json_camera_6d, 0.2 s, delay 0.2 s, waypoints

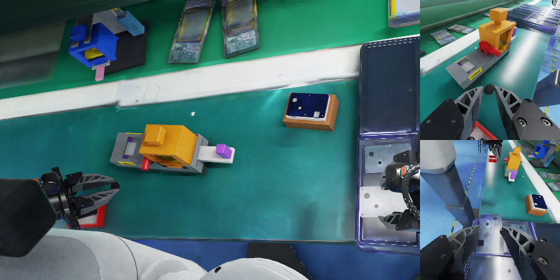R 252 85 697, -31 27 91, 8 -95 31, 44. L -200 95 998, 88 -20 43, 43 72 -55, 20. Camera 817, -45 -36 -82
{"right": {"position": [0.252, 0.085, 0.697], "rotation": [-0.948, -0.173, -0.268, 0.084, -0.946, 0.312], "gripper": 0.044}, "left": {"position": [-0.200, 0.095, 0.998], "rotation": [0.196, -0.668, -0.718, 0.434, 0.715, -0.547], "gripper": 0.020}}

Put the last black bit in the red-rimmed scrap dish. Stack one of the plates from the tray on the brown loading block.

{"right": {"position": [0.250, 0.084, 0.696], "rotation": [-0.947, -0.170, -0.274, 0.081, -0.948, 0.309], "gripper": 0.000}, "left": {"position": [-0.200, 0.095, 0.998], "rotation": [0.192, -0.672, -0.715, 0.438, 0.711, -0.551], "gripper": 0.000}}
